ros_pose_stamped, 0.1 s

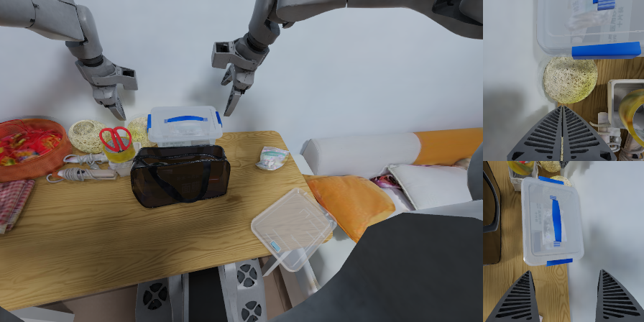R 507 -122 264, 40 19 -90, 91 -4 40, 119. L 577 256 138, 24 1 -97, -97 -7 -24, 0. Base. Head -15 49. Camera -115 9 633, 64 -24 -73, -21 -97 14
right_pose: {position: {x: 0.5071, y: -0.1217, z: 0.2638}, orientation: {x: 0.687, y: 0.690, z: 0.215, w: 0.079}}
right_gripper: {position: 0.1186}
left_pose: {position: {x: 0.5767, y: 0.2558, z: 0.1384}, orientation: {x: -0.726, y: 0.677, z: -0.086, w: 0.085}}
left_gripper: {position: 0.0000}
base: {forward: 0.0000, left: 0.0000, turn_left: 0.000}
head: {pan: -0.259, tilt: 0.854}

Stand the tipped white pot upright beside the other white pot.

right_pose: {position: {x: 0.5071, y: -0.1218, z: 0.2637}, orientation: {x: 0.687, y: 0.690, z: 0.214, w: 0.079}}
right_gripper: {position: 0.1200}
left_pose: {position: {x: 0.5792, y: 0.2398, z: 0.1494}, orientation: {x: -0.727, y: 0.676, z: -0.095, w: 0.077}}
head: {pan: -0.259, tilt: 0.853}
